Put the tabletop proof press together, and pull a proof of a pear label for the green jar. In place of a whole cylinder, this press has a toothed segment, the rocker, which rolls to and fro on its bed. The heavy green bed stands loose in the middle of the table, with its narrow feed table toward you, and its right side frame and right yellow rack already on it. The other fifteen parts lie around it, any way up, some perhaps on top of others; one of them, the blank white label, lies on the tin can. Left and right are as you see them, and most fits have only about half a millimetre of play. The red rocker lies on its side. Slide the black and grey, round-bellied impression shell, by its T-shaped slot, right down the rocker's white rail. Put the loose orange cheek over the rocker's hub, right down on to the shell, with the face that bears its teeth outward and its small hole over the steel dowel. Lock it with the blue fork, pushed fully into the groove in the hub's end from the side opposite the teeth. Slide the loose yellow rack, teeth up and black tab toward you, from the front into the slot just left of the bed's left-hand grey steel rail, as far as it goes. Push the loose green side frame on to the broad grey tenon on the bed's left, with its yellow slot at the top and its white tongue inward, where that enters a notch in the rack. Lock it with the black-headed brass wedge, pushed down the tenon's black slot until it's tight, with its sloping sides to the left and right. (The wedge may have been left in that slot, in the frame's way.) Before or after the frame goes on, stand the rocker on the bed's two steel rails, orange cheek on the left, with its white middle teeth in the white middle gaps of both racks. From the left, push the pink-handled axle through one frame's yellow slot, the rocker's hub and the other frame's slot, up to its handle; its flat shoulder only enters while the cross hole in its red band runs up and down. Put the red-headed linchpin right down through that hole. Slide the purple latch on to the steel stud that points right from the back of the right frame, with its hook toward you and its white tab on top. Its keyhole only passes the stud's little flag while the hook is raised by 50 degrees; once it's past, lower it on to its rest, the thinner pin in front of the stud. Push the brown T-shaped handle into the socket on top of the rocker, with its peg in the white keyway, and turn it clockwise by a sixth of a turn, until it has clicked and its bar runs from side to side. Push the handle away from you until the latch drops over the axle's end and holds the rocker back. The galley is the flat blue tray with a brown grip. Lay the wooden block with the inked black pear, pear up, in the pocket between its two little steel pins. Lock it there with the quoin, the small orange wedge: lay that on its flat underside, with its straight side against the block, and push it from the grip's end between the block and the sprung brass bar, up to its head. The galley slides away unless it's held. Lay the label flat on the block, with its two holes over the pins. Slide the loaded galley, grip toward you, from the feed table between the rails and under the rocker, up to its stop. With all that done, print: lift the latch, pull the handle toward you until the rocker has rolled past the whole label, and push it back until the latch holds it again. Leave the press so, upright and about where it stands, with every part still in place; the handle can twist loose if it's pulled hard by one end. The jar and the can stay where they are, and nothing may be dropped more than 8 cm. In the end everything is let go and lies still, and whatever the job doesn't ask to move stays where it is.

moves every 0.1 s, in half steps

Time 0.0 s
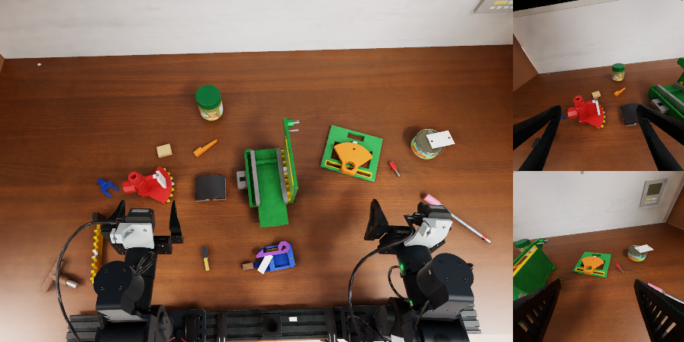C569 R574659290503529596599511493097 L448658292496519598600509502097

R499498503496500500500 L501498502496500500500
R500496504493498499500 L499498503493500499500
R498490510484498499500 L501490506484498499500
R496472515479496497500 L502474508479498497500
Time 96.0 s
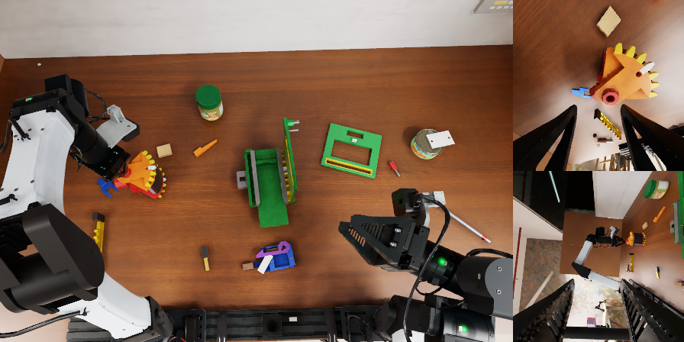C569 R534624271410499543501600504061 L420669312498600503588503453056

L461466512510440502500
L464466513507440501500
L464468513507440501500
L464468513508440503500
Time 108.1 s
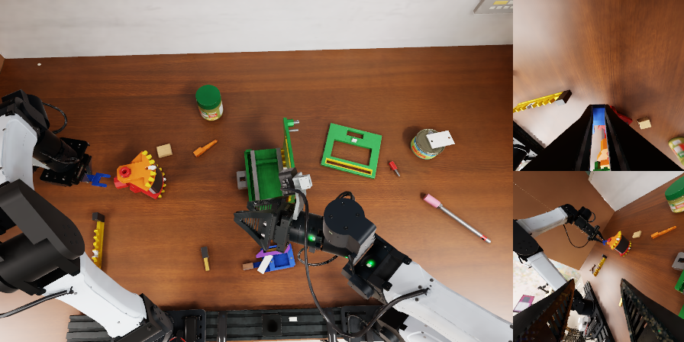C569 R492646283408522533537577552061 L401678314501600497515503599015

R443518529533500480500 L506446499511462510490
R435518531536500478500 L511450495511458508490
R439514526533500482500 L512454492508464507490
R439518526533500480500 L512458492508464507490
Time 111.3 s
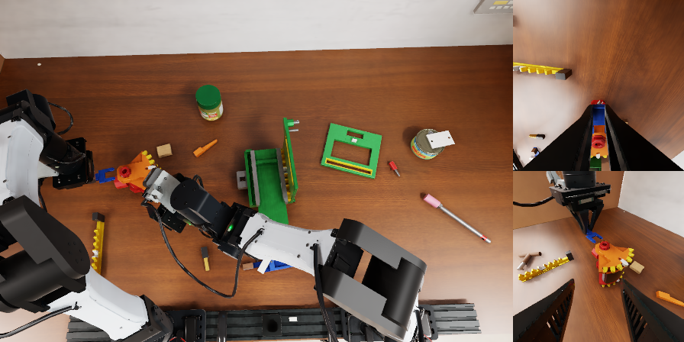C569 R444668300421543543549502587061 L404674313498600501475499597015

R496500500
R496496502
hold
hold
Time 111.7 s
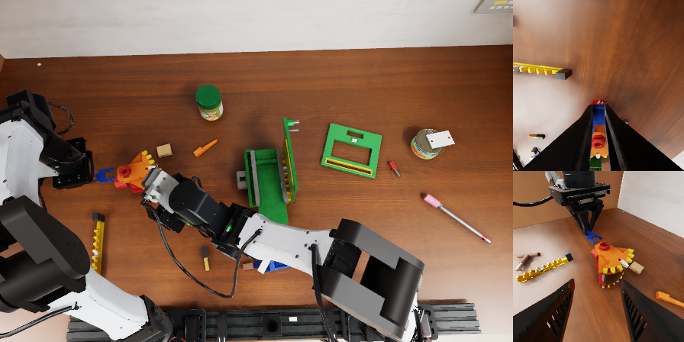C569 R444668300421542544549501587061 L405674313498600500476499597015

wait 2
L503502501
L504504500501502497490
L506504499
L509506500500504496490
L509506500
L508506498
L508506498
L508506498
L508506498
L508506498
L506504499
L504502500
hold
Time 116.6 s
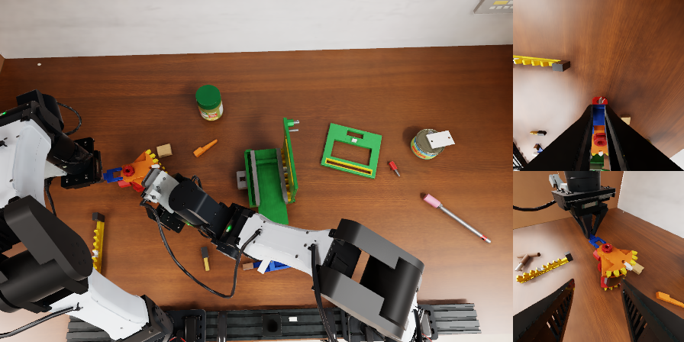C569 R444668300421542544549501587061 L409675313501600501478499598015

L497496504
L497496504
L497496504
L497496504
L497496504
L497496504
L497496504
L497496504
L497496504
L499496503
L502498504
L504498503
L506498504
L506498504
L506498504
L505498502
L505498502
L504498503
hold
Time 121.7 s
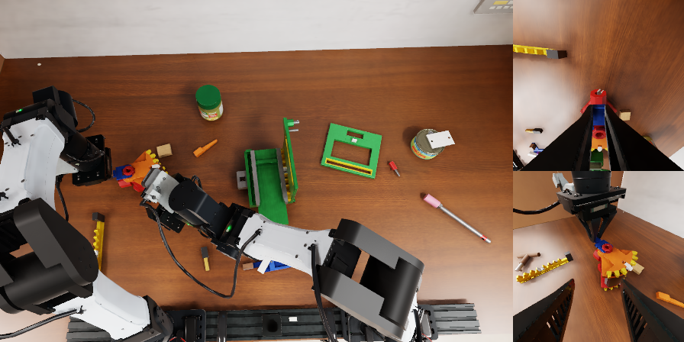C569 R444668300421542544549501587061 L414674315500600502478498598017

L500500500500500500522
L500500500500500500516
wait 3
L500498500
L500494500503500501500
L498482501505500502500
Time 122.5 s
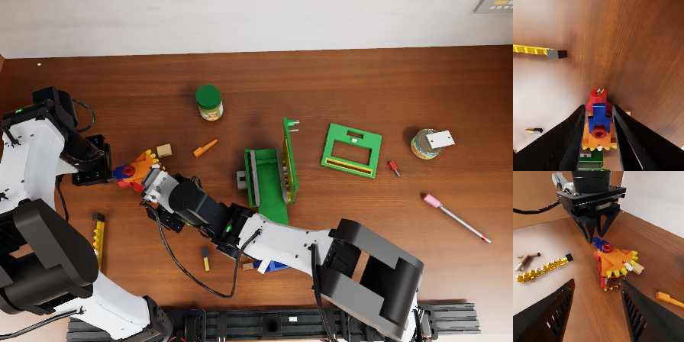C569 R444668300421542544549501587061 L414674315500600503478497597035

L498470501508500503500
L498458501512500506500
L498450501513502505500
L500454500512508506500
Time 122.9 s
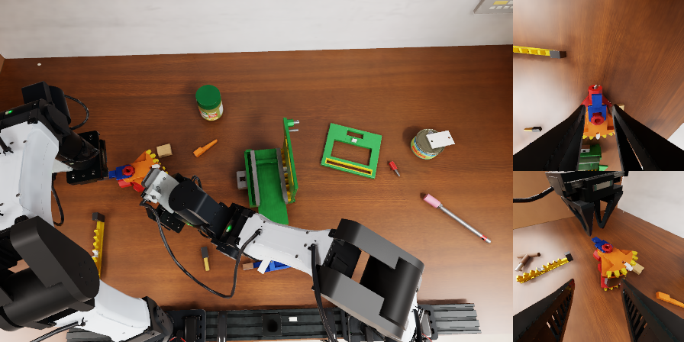C569 R444668300421542544549501587061 L414667315497599510478490597035

L500460500509516505500
L503474501504530505500
L504484503502540504500
L504488505499548503500
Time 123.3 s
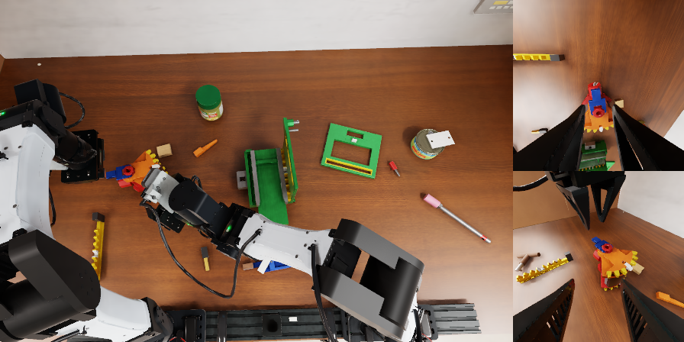C569 R444668300421542544549501587061 L415664315496599513490487599035

L505490506499554503500
L504490509499556503500
L504490514500558504500
L502492514500558504540
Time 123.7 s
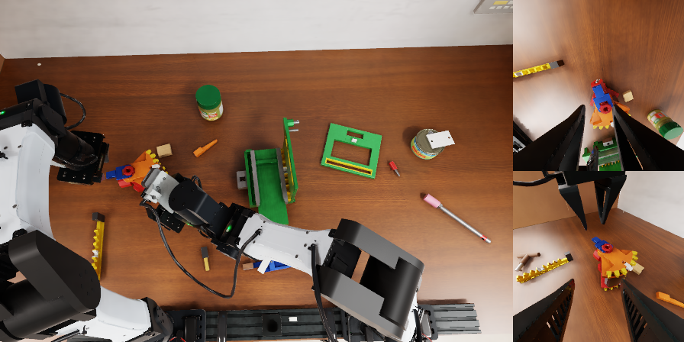C569 R444668300421542544549501587061 L417663314499599512514489598046

L503494516499560503540
L502496514497560504521
L503498516497560504500
L502504514496560502500
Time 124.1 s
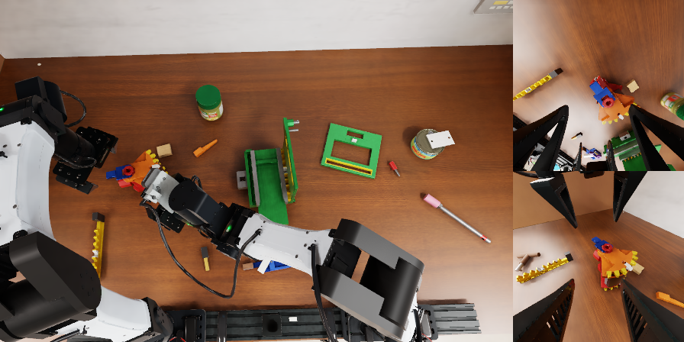C569 R444668300421542544549501587061 L419662314500599512540489591078

L502508514495558503500
L502508514495558503500
L503508516495558503500
L501506517495560503500
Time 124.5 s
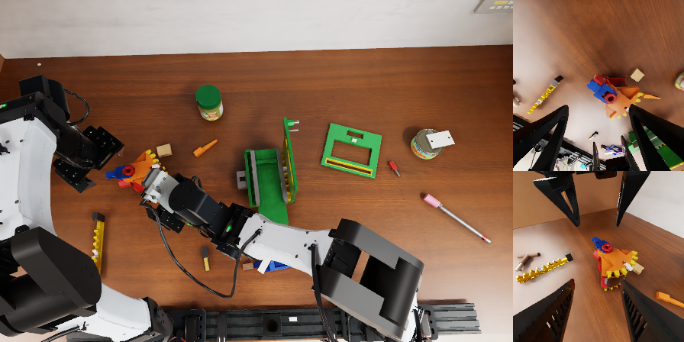C569 R444668300421542544549501587061 L421662313502600509563492577078

L501508515495560503500
L501508515496560502500
L502508514495558503500
L502506514495558503500
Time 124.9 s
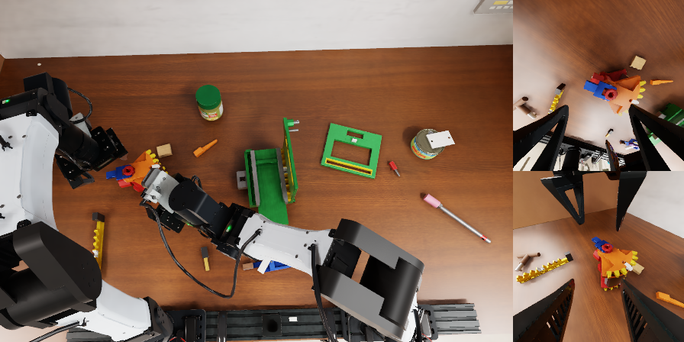C569 R444668300421542544549501587061 L422663313503600507581494558078

L501506515495558503500
L498514514495556503500
L498520514495552503500
L498528514495542503500
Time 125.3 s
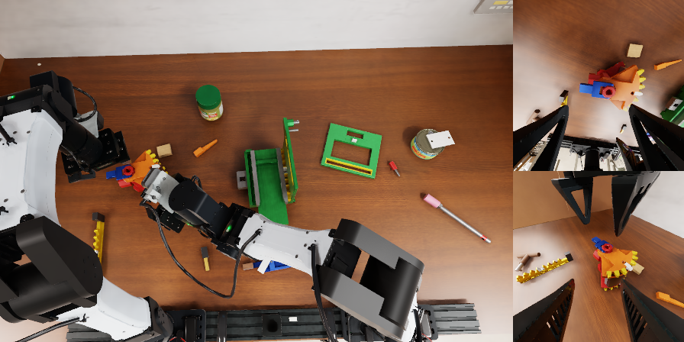C569 R444668300421542544549501587061 L424663312504600504593495536078

L497530512495532503500
L495532509495524503500
L496534506494518501500
L496538500491512500500
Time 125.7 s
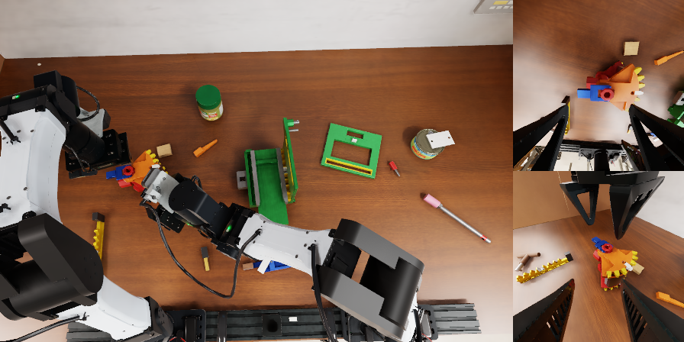C569 R444668300421542544549501587061 L424665313504600505596495527078

L497542499491508500500
L497542499491506500500
L497536499491506500500
L496530500491506500500
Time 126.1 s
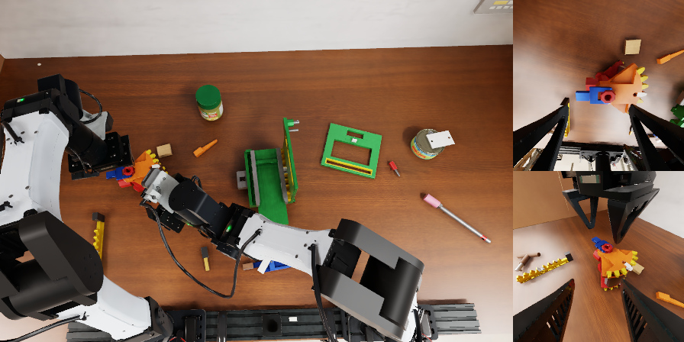C569 R444668300421542544549501587061 L424667313504600505597495526078

L496528500491506500500
L496528500491504500500
L496526500493504499500
L496526500494504501500
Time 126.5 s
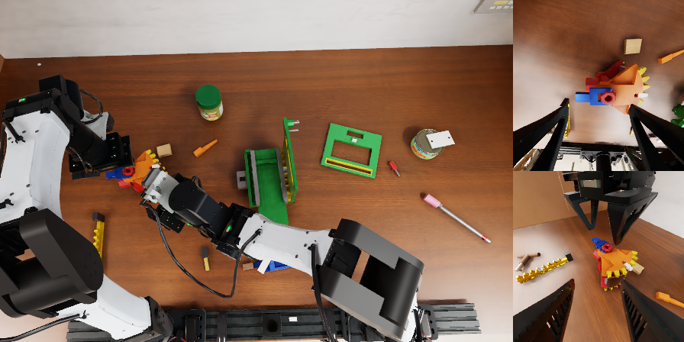C569 R444668300421542544549501587061 L424668313504600504597495525078

L496522500494504501500
L497512499
L498504501
hold
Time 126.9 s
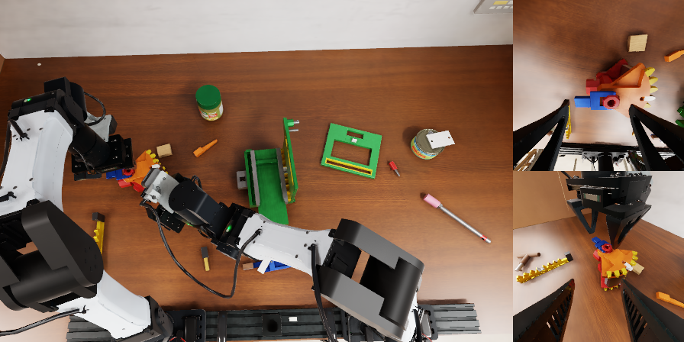C569 R444668300421542544549501587061 L424670313504600501597496524078

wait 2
L501502502
L501506502
L501512502
L501518502
L504518498
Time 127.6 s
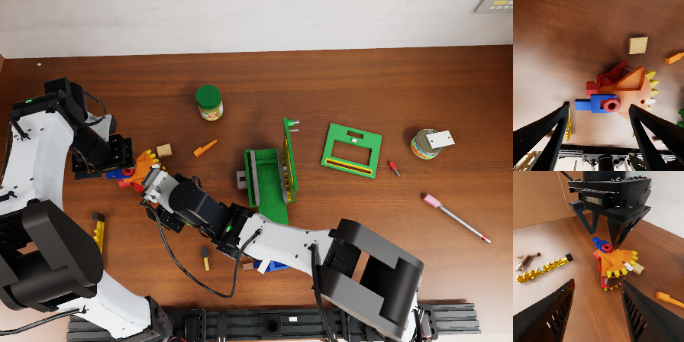C569 R444668300421542544549501587061 L423671314504600502597496523078

L503518496
L503518496
L501514497
L503510496
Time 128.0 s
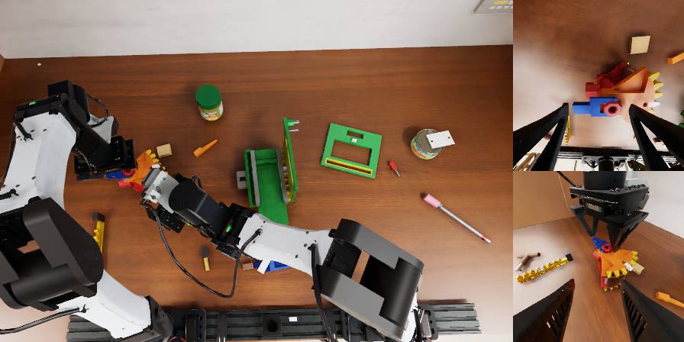C569 R444668300421542544549501587061 L424673314504600502597496523078

L501508497
L501506497
L501506497
L501506497
L502506499
L502504499
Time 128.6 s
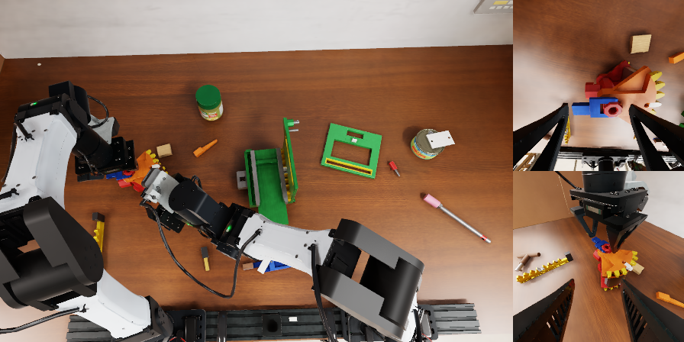C569 R444668300421542544549501587061 L424674313504600502597496523078

hold
hold
hold
L500500500500500500469
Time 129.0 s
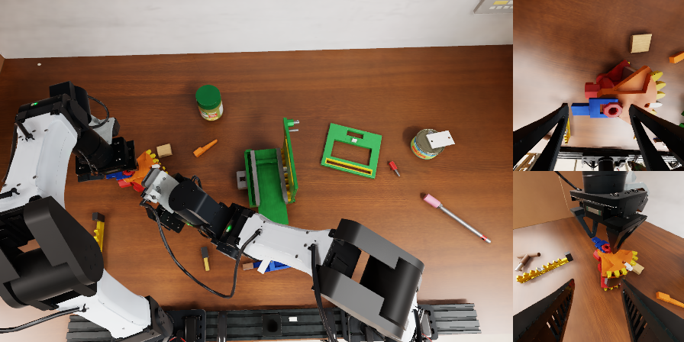C569 R444668300421542544549501587061 L424674313504600501597496523070

L500500500500500500469
L500500500500500500486
L499500498500500500493
L499500498500500500493
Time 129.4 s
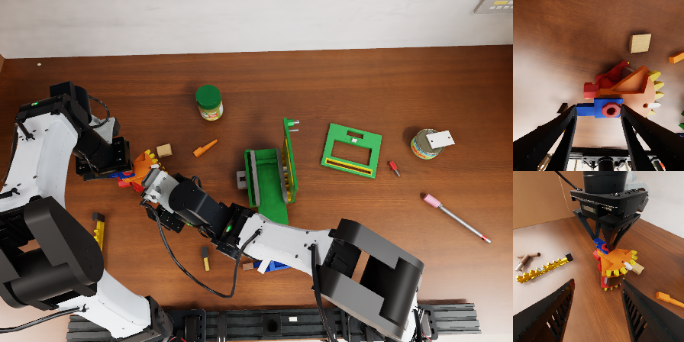C569 R444668300421542544549501587061 L424674313504600502597496523055

L499500498500500500492
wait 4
L500500500500500500524
L500500500500500500524
L498500501501500502514
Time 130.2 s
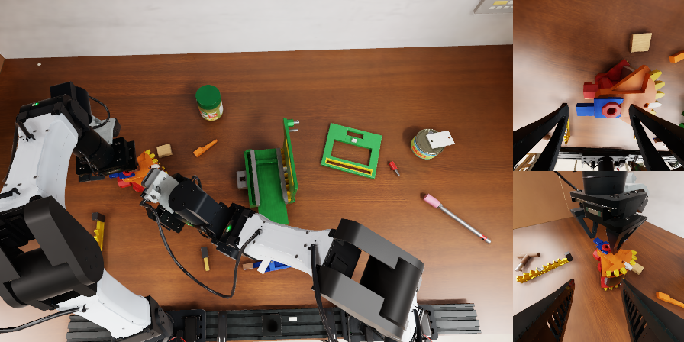C569 R444668300421542544549501587061 L424674313504600501597496523078

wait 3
L501492502
L501488502
L498478501507500501500
L496468500511500504500
L489466485520502504500
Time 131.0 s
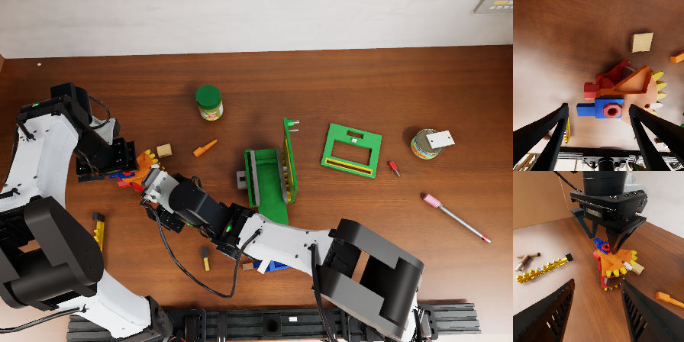C569 R444668300421542544549501587061 L424674313503600502597496523078

L480464472528502507500
L470474450533506509500
L458488436533506509500
L466498438527508505500
